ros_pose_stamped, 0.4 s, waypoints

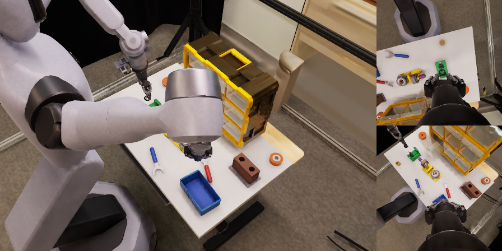R 342 -260 170, 17 20 -97, 77 -64 0, 0. L 398 163 114, 9 -1 -100, 19 98 0, 31. Camera -55 -728 1128, 38 50 -78, 79 -61 0
right_pose: {position: {x: 0.3416, y: -0.2596, z: 0.1700}, orientation: {x: -0.898, y: -0.420, z: -0.120, w: 0.056}}
right_gripper: {position: 0.0000}
left_pose: {position: {x: 0.3977, y: 0.1631, z: 0.1135}, orientation: {x: 0.097, y: 0.994, z: -0.003, w: 0.048}}
left_gripper: {position: 0.0305}

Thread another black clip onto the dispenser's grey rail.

right_pose: {position: {x: 0.3414, y: -0.2595, z: 0.1699}, orientation: {x: -0.898, y: -0.420, z: -0.120, w: 0.055}}
left_pose: {position: {x: 0.3926, y: 0.1632, z: 0.0991}, orientation: {x: 0.098, y: 0.994, z: -0.004, w: 0.045}}
left_gripper: {position: 0.0000}
